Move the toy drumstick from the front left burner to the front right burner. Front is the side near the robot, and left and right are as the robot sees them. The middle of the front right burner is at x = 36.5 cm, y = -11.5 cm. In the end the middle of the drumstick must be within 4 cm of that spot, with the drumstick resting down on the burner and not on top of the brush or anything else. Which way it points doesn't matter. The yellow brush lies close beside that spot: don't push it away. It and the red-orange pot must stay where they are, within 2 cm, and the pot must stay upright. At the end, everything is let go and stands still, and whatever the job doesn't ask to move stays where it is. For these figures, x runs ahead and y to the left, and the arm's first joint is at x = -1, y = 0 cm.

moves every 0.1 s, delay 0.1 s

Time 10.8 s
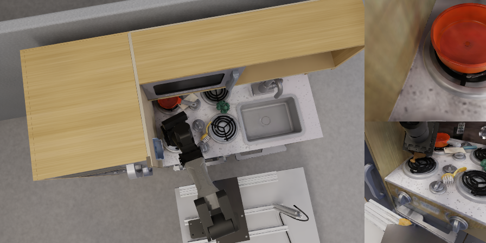C580 R484816293458567561587512547046

R507487501500503500495
R513473502500505499495
R525467505501507499505
R534465513505510499500
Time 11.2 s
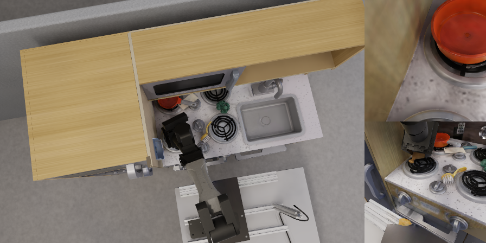C580 R486814291459569559588513546046

R542473512504511499500
R531485506502507498500
R532491505501506498500
R535493505501506498500
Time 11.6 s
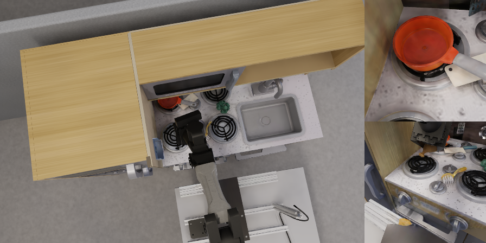C580 R497806294467568566593510536046

R543492505501508498500
R532493504501505498500
R531496502501504498500
R534499502501504499500
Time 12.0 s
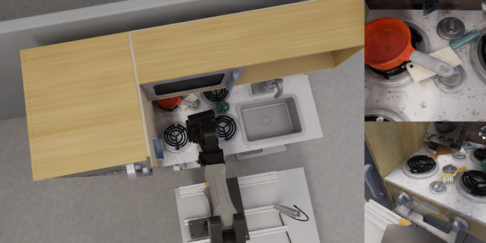C580 R509804295475568569596508528046

R542499502500506499500
R531500500500504499500
R529504500500503499500
R531506501500503499500
